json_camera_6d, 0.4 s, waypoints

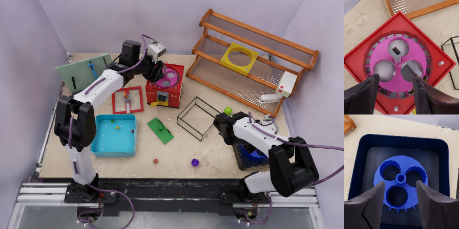R 353 105 922, 87 3 49, 24 85 -47, 46. L -57 -187 979, 67 -22 71, 61 70 -37, 49. Camera 963, 2 -48 -88
{"right": {"position": [0.353, 0.105, 0.922], "rotation": [0.436, -0.523, -0.732, 0.235, 0.852, -0.468], "gripper": 0.046}, "left": {"position": [-0.057, -0.187, 0.979], "rotation": [0.413, -0.679, -0.607, 0.614, 0.700, -0.366], "gripper": 0.049}}

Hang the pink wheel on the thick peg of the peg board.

{"right": {"position": [0.353, 0.104, 0.921], "rotation": [0.436, -0.523, -0.732, 0.236, 0.852, -0.468], "gripper": 0.048}, "left": {"position": [-0.030, -0.187, 1.020], "rotation": [0.413, -0.678, -0.608, 0.611, 0.701, -0.368], "gripper": 0.048}}
